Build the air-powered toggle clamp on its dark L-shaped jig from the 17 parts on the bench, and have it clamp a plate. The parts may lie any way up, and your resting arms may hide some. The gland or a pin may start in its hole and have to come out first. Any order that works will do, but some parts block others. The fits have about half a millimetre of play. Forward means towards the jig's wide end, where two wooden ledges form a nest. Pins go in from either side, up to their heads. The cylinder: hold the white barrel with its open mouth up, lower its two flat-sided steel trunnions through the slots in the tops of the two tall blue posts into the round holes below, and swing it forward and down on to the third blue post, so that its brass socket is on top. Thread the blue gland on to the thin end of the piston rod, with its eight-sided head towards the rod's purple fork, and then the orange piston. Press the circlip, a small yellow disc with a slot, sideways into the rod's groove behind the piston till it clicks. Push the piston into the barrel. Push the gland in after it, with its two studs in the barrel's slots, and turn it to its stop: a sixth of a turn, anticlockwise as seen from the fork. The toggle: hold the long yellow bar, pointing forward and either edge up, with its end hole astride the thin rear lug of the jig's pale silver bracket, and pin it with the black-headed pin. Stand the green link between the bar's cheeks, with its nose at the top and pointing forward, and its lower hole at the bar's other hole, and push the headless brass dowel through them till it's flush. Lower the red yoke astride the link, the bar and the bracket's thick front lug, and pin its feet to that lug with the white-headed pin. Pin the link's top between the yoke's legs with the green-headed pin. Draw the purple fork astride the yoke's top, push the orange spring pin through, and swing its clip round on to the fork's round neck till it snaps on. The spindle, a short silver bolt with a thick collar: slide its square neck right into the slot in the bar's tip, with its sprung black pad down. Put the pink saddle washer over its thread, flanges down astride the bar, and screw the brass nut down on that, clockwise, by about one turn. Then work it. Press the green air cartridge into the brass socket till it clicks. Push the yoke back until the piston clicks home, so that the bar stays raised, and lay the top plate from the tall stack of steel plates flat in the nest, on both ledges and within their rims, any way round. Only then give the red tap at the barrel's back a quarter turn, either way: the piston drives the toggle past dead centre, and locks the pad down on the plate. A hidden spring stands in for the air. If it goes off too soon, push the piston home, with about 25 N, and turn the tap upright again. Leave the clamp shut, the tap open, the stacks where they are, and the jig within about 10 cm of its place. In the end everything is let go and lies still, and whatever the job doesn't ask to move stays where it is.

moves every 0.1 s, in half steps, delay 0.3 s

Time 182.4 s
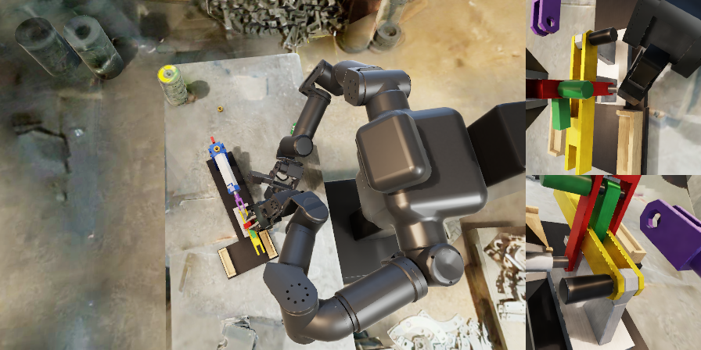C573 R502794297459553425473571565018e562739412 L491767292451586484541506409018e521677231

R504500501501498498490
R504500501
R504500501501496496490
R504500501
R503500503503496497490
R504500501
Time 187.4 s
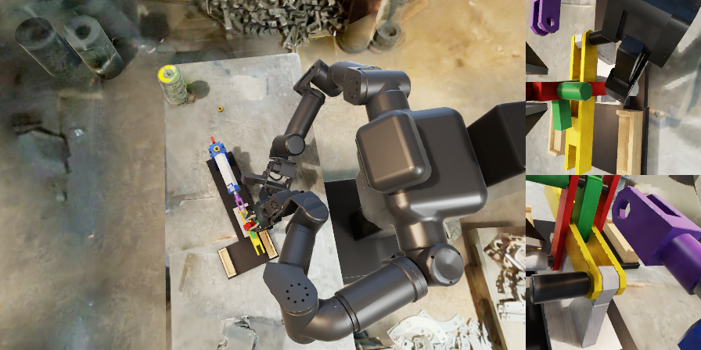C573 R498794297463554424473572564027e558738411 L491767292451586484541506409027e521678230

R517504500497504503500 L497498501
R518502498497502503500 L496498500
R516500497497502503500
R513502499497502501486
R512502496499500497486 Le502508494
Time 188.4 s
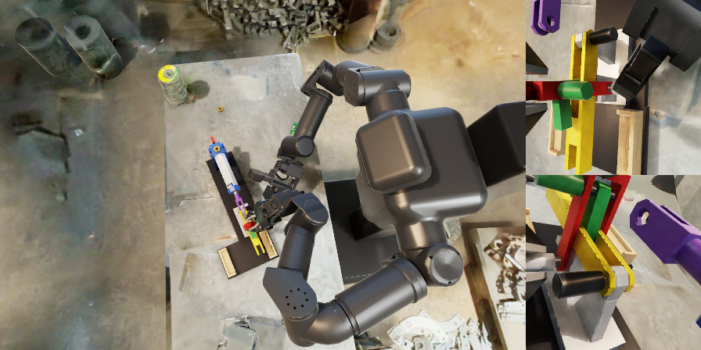C573 R500793298456548425472573563018e563739412 L491767291451586484541506409027e522680229

R510504497
R510504497
R507504498
R507504498
R507504498
R507504498
R507504498
R507504498
R505504498
R504502500
R504502500
R504502500
R504504500
R504504500
R501502496
R498502495
R492502493
R488502493
R486498497
R487496499
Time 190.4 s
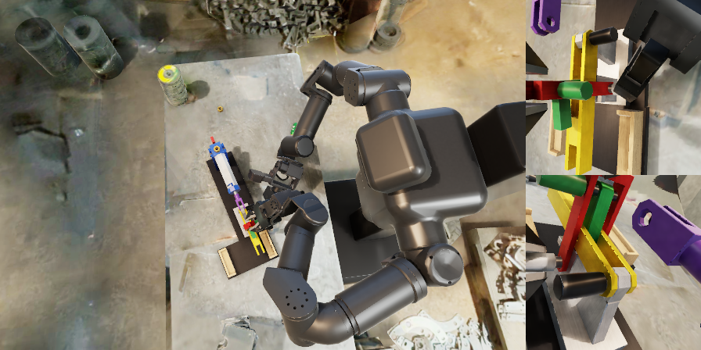C573 R500794297457549424472573563018e563739412 L491767292451586484541506409027e522680229

R487496499
R487496499
R489494502
R489494502
R489494502
R489494502
R489494502
R489494502
R489494502
R489494502
R489494502
R489494502
R488492504
R490492505
R489492507
R489490507
R487490506
R487490506
R486488508
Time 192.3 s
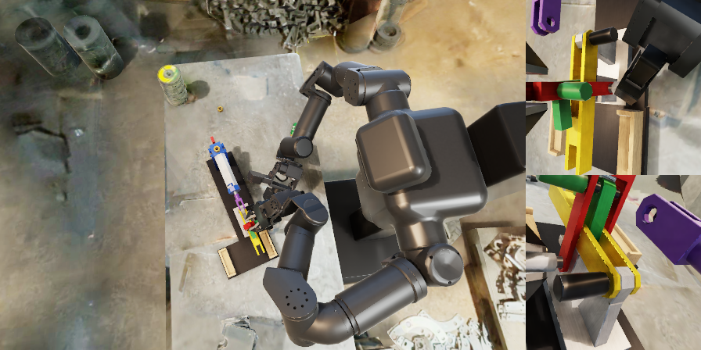C573 R501794297458550424472573563018e562740411 L491767292451586484541506409027e522680229

R485488507
R485490505
R485490505
R485490505
R485490505
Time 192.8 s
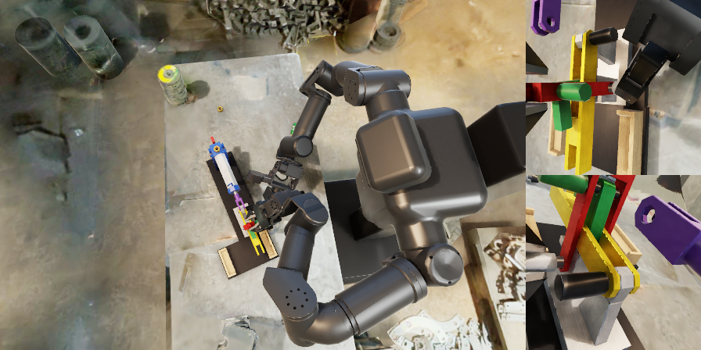C573 R501794297458550424473573563018e562739412 L491767292451586484541506409027e522680229

R485490505
R485490505
R485490505
R485490505
R485490505
R485490505
R485490505
R485490505
R490494503
R497498503500500500500
R495496502495500496500
R493496502489500496500
R491498501486500497500
R489498500487502495500
R489498500487502495500
R489498500487502495500
R487498499487502495500
R487498499487502495500
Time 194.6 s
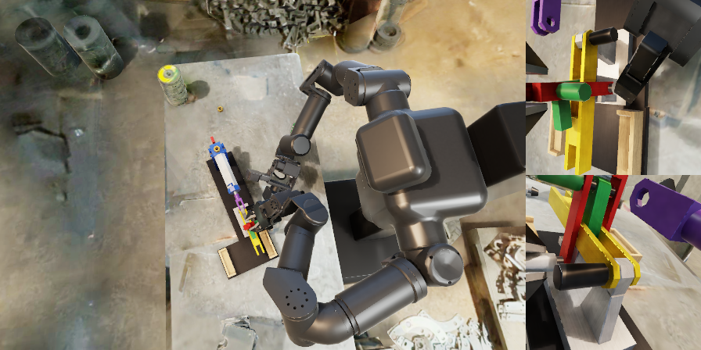C573 R501794297461545420476579556018e563739412 L491767292451586484541506409027e522680229

R487498499487502495500
R489498500487502495500
R491498501492502499500
R491498501
R491498501
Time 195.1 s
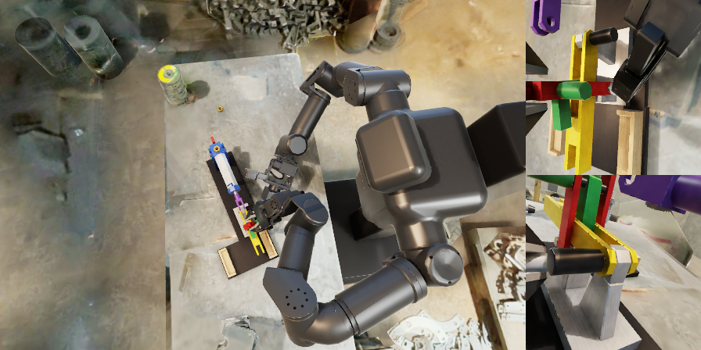C573 R500794297463537415480586546018e563740411 L491767292451586484541506409027e522680229

R491498501
R491498501
R493498502
R495498502
R495498502
R495498502
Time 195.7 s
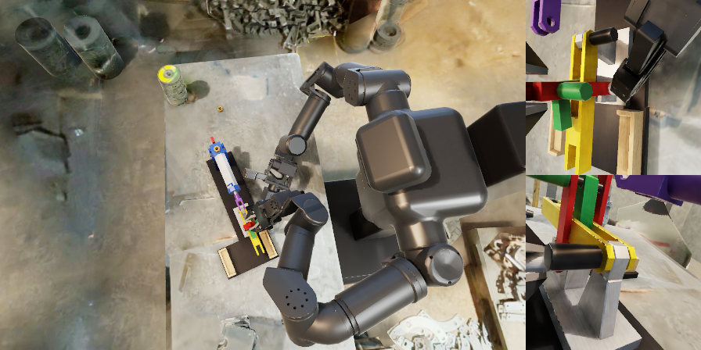C573 R499794296463535414481588543018e563740411 L491767292451586484541506409027e522680229

R495498502
R495498502
R495498502
R495498502
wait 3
R504500501500500500514
R506500502500500500510
R511502498501498498506
R515504493
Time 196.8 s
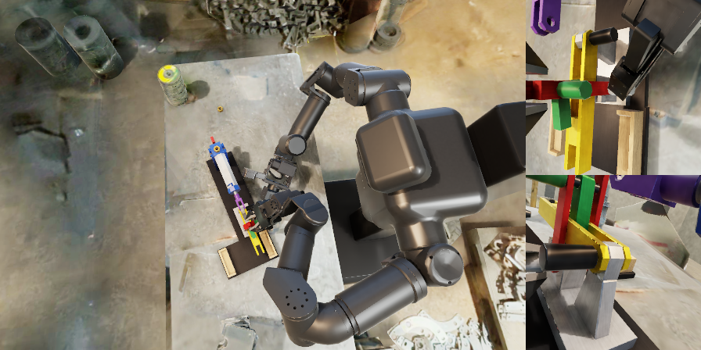C573 R498793297462534414481588543020e563740411 L491767292451586484541506409027e522680229

R515504493
R515504493
R515504493
R515504493
R515504493
R513504494
R510502495
R506500496
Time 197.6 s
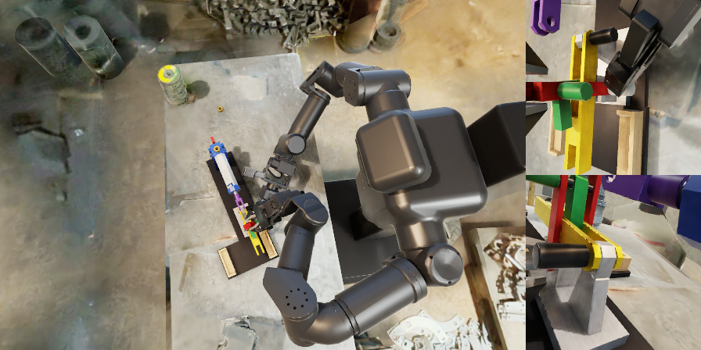C573 R497793298462534414481588544028e563740411 L491767292451586484541506409027e522680229

R503500497
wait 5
R520500510 L513478505
R540500517 L525456507
R549496534498500499500 L529446502503498497500
R549490540 L530446494507494494500
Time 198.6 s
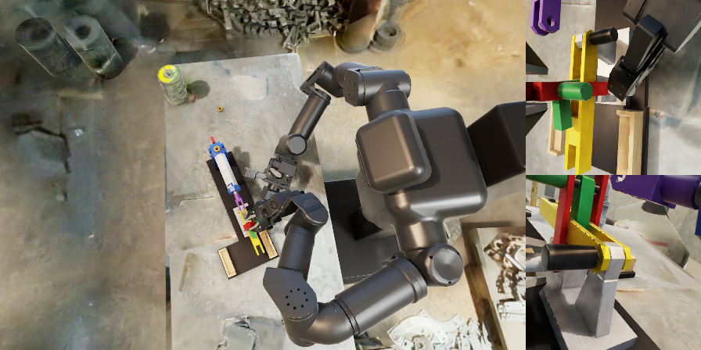C573 R499793297463535414481588543028e564739412 L491767291451586484541506409027e522680228

R526470568487510495507 L534442466516480485500
R505446588476518491507 L538438439524468475500
R479442595468524488505 L536430432533460476500
R460438588460526487500 L535424441536458479500
R441444570464524488500 L534428449536454484500
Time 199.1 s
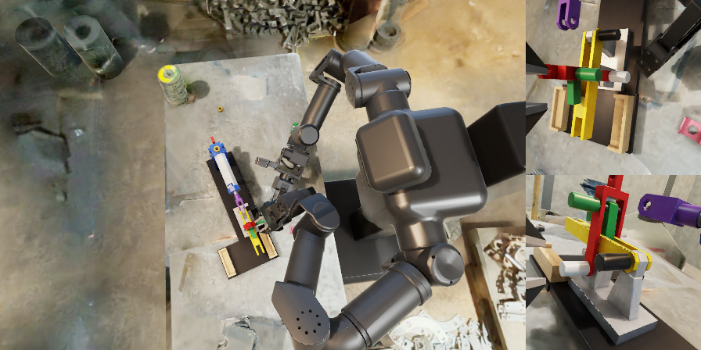C573 R509789305461530413484591538029e570734420 L499756289459590485548507412027e525675221

R431446553470522489500e510490508 L528430455537452488500
R434454528479516494500e505504498 L521438461535452492500
R439462513486510497500 L513442464534450496500
R458478493494504500500 L511450466533448498500
R468490482 L506454466530448499500e554508471
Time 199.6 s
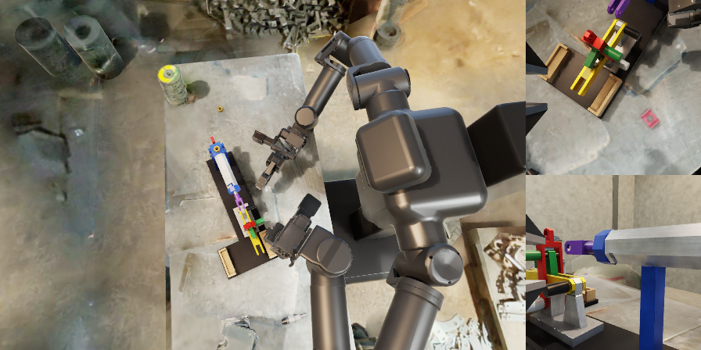C573 R498774325445508417502600508034e574724428 L509739273481598502580517443027e547679195

R486498486 L501464464527446502500e542508480
R493498497 L495468462525444503500
L497482473516462502500
L497490484510478502500
L501496487508480501500
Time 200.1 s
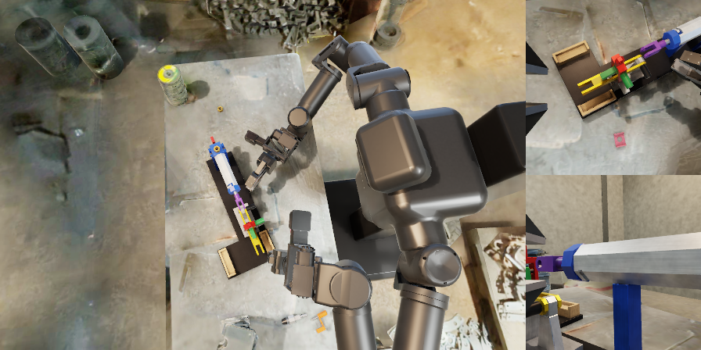C573 R489769323442504419504600502034e572727426 L512727262477595521597523500027e562682186

L499496487508478501500
L492490476507472503500
L491492469509466504500
L492500465510462502500
L495506462509460499500
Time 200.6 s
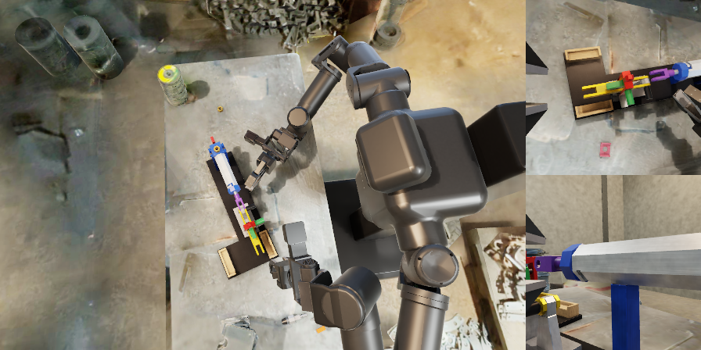C573 R489769324442504419504600502034e572727426 L512726258472593524594522525027e565684185

L499516457510454497500
L501524451510450497500e560486484
L509540442509444493500e570494486
L515548437507440492500
L528562438506440489500
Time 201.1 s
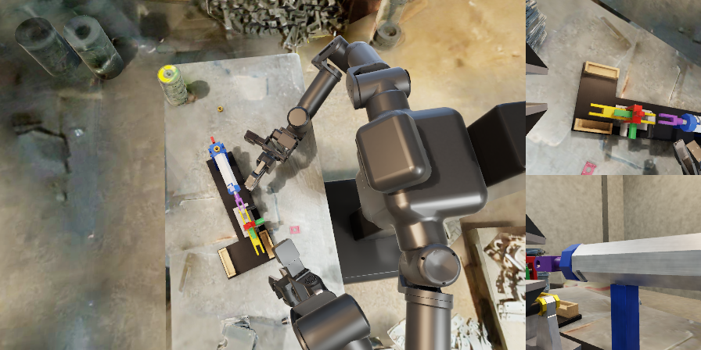C573 R489769324442504419504600502034e572727426 L511727250463590521581520556027e572681183

L535572441507440488500
L548584446505442482500
L558590447503444480500
L571598454505444476500
L578602459504444474500
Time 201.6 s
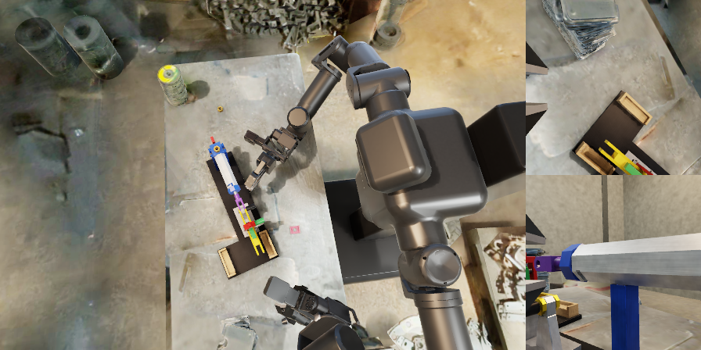C573 R489769324442504419504600502034e572727426 L516741232461592504536511593027e592682180

L589604469503448469500
L596606479505450465500
L598598490506454466500
L596590494506460466500
L585572500506468468500
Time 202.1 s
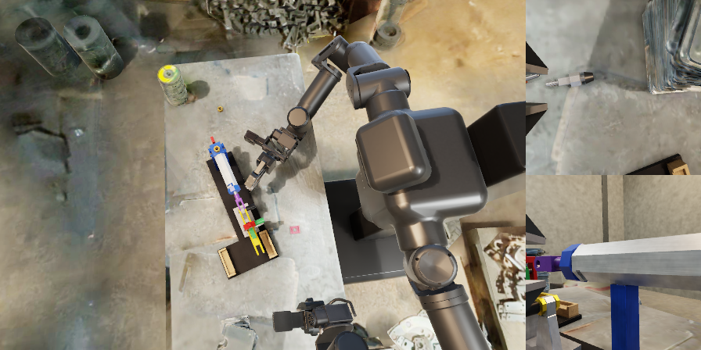C573 R489769324442504419504600502034e572727426 L533766221483598492487506599027e603683181

L573558504506474472500
L542546503503488486500
L519540501
L506522502
L504508501
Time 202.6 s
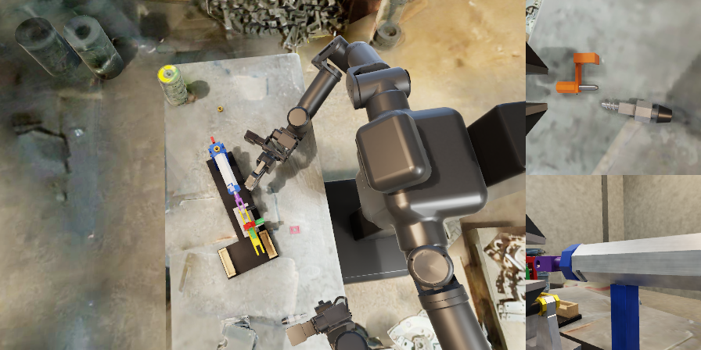C573 R489769324442504419504600502034e572727426 L553784220510599496459508591027e604685181

hold
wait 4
R489502485499500502500 L504526500
R479504471499500504500 L506552500
R474502456496498505500 L513560501
R471504453496498505500 L513556501
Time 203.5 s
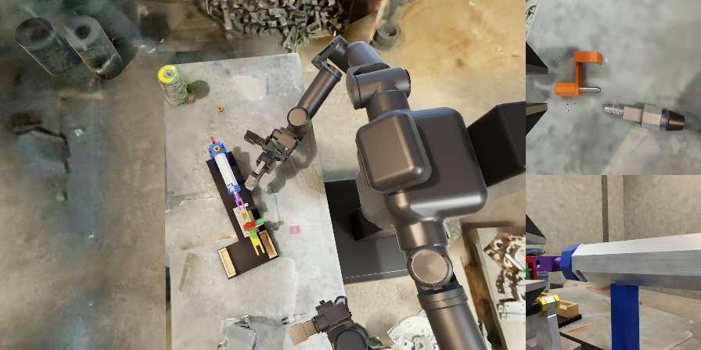C573 R488770323442504419503600502034e572728425 L554789220511599496459508591027e602686181

R473500460 L511544498
R479498466 L509532499
R484498475 L503516499
R489498479 L502506501
R496500488
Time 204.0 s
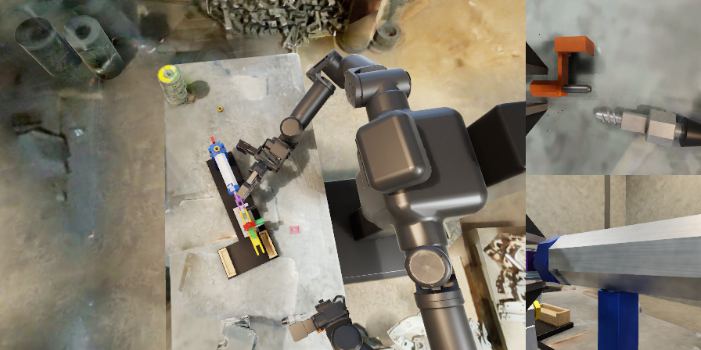C573 R481770314442501418500600501034e568736417 L556802220511599496459508591027e597690180

R501500492
R502502494498500499467 L500500500500500500473
R501500496498500499467 L500500500500500500473
R503500497498500499479 L500500500500500500484
R503500497501500498481 L500498500500500500485
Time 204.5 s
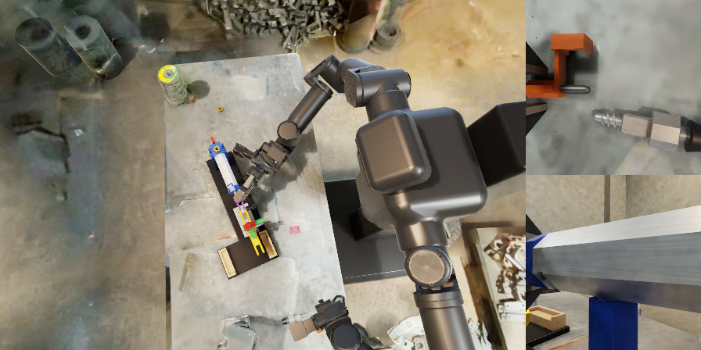C573 R479770311442500418500600501034e566738415 L556804220511599496459508591027e596691180

R503500497500500500481 L500498500500500500485
R503500499498500499481
hold
hold
hold
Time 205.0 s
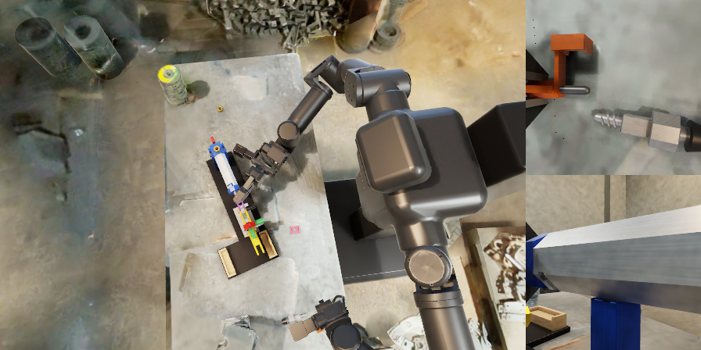C573 R479770311442501418500600501020e566738415 L556804220511599496459508591016e596691180

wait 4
R511494483 L498476499
R521490467496502499490 L500452500
R527484457493502497490 L479440477494498511490
R524480453493500497490 L461440457489496517490
R517478466493498497490 L448428433484494524490
R509476482491498496490 L440416422483492528490
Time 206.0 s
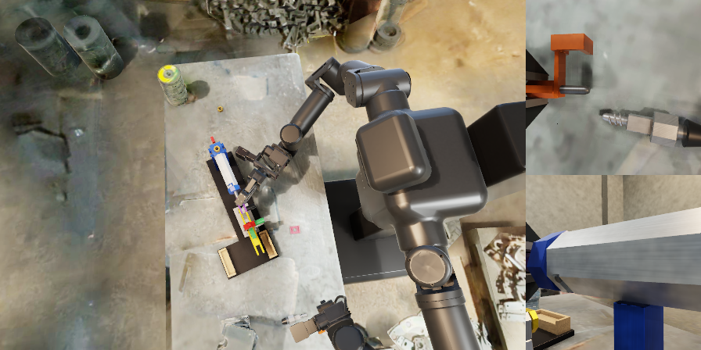C573 R481769307441500419501600499020e568739413 L556797219511599495459509591016e600688181

R505484493 L443408414483490528490
R504490495 L447406414483492528490
R504492495 L457404411482492530490
R504494495 L462400413482490530490e570494529
R501494496 L473398413484490530490e571502533
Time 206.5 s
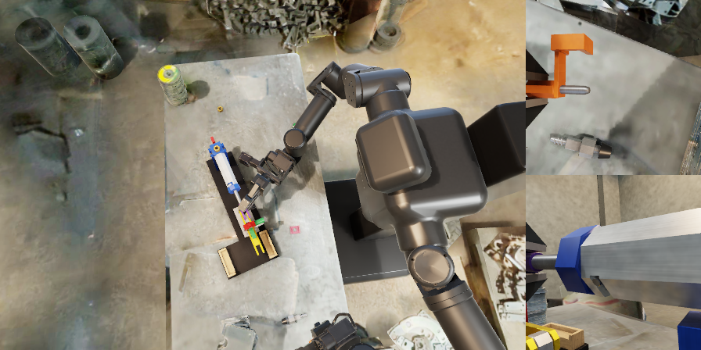C573 R484766302441497419504600494020e569741411 L544777201491598482451511586016e615680183

R501494496 L475394414485492533490
R501494496 L487388416485494533490
R501494496 L496384421487496536490
R501494496 L501376453489504545490
R501496496 L504370484492512550490
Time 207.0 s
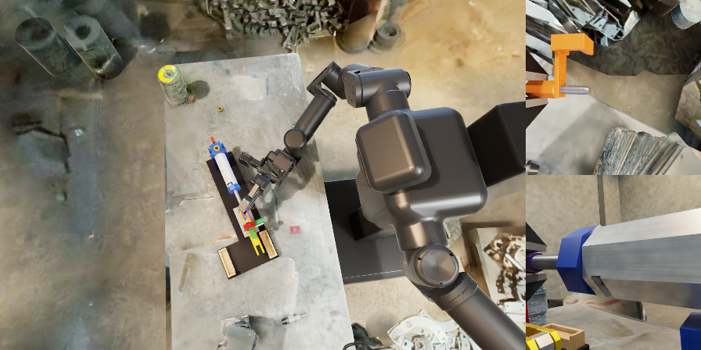C573 R484766302441497419504600493020e569741411 L537754181470590469443509582016e631677191

R501496498 L490388539496522550490e570568576
L475406576499530549490e548584565
L458426604503536544490
L451440608502536539490
L442450613501536537490
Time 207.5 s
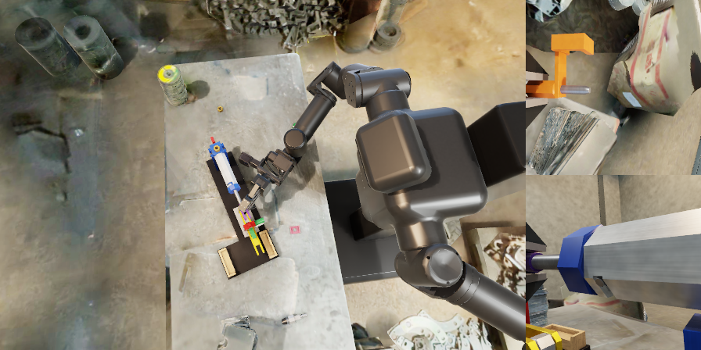C573 R484766302441497419504600493020e569741411 L536724175435569467450493586016e651684208

L440456614501536537490
L435464616498538538490e465588495
L431468615498540538490e451590488
L426472617494544538490
L426480617490544539490
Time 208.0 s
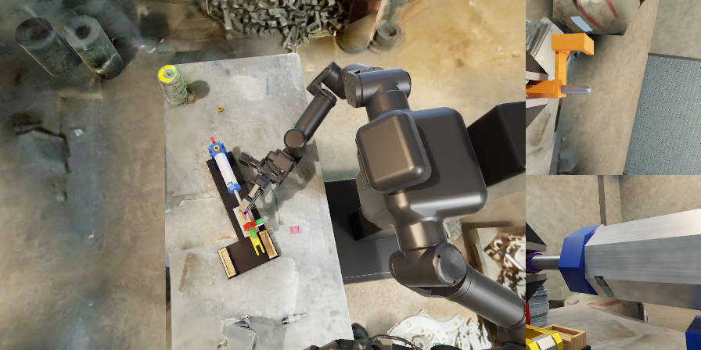C573 R484765302441497419504600493020e569741411 L521708206407537498490481598016e652703215

L428494612485542539490
L429504603483542539490
L427520590478540536490
L429532580471536536490
L432544566470530534490
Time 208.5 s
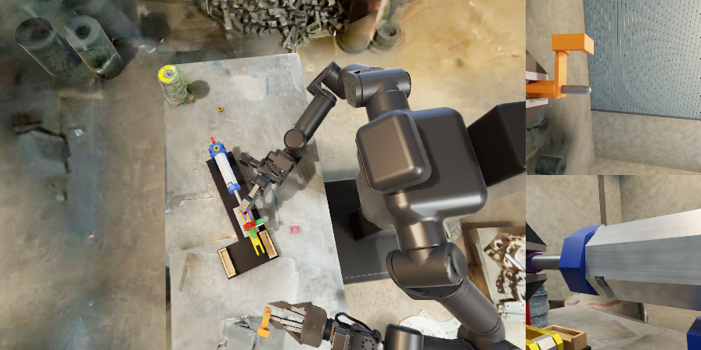C573 R484765302441497419504600493020e569741411 L502702233405505531531498595016e636721209

L432548555466526532490
L434552545465522531490
L436552538463520531490e402540506
L434560533460516532490e402544521
L430562527459512536490
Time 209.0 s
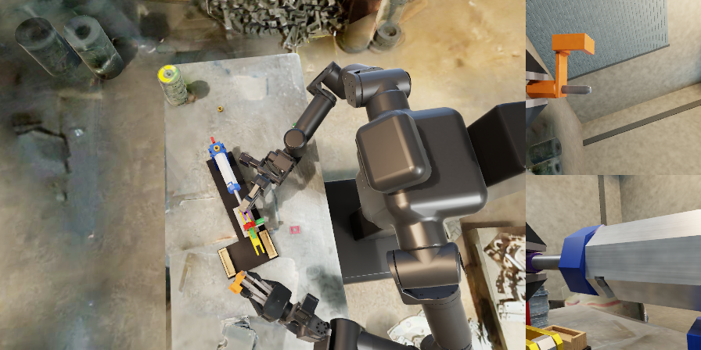C573 R484765302441497419504600493020e569741411 L485711250419488557549539578016e612729200

L434568528455512534490
L438570528455512534490
L447576531454512532490
L455580534454512532490
L474584546453514529490
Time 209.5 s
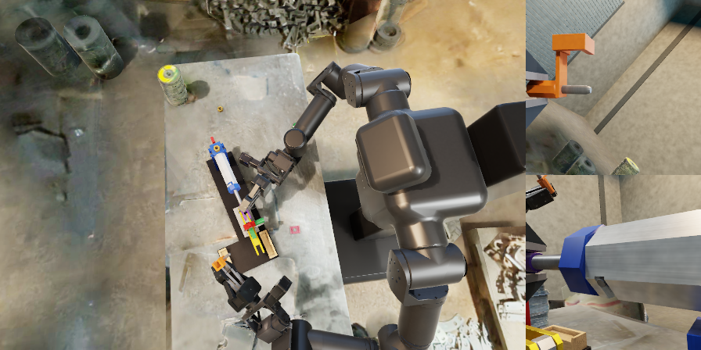C573 R484765302441497419504600493020e569741411 L469727259431491572539579547016e587737205

L488590555452516525490
L509590561454520519490
L523588564456520515490
L533570555467518509490
L539548549477514504490
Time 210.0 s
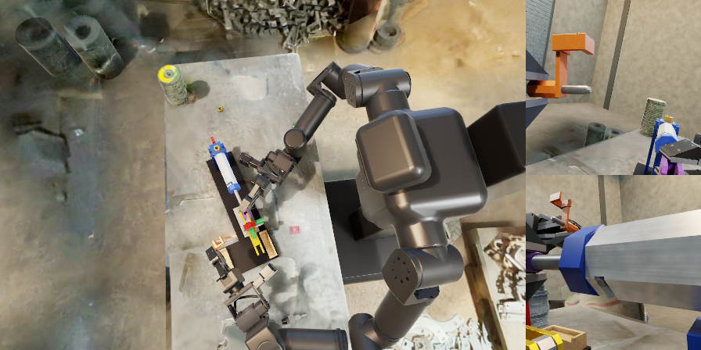C573 R484765302441497419504600493020e569741411 L462748269441506580519598507016e570739211

L539524532486508503490
L539512521
L522508509
L508506501
L501504496
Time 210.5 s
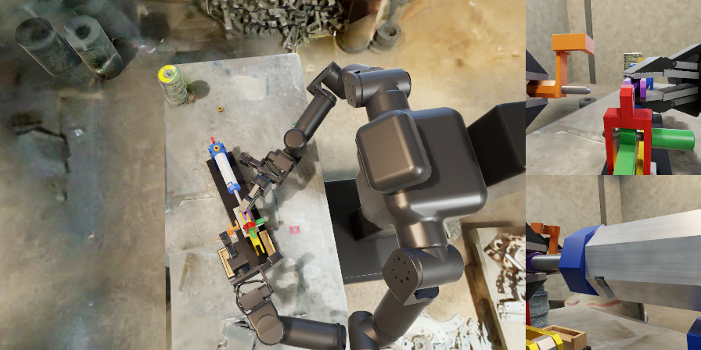C573 R484765302441497419504600493020e569741411 L470762282450524584509597478016e570740212

L501504498
hold
L501504498
L501504498
L503504499
L503504499
L501504498
L501504498
L501504498
L501504498
R500500496 L501504498
R499498491500504500490 L501504498
R501498485
R508500484
R508502490
R504502495
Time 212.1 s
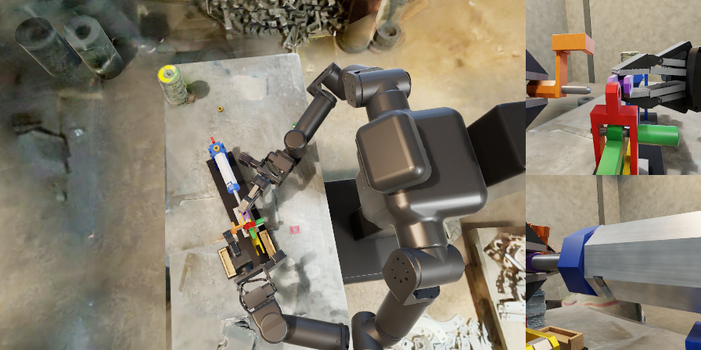C573 R484765302440497420503600493020e569742410 L472763283451524584509597477016e572740212

R504502495
R504502495
R503502497
R503502497
R503502497
R503502497
R503502497
R503502497
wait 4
R501500496
R502502494
R503500493
R503500493
R503500493
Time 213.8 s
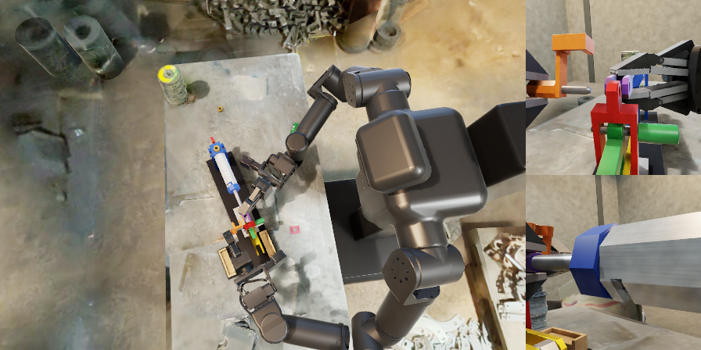C573 R485765299440497420504600493020e570743408 L472763283451524583509597477016e572740212

R504498491
R502498494
hold
hold
hold
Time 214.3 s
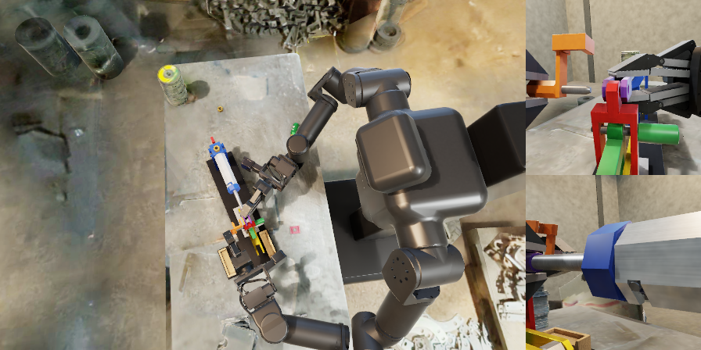C573 R485765297440497420504600493020e570744407 L472763283451524583509597477016e572740212

R502500494
R504498489
R507498488
R507498488
R503500493
R501500496
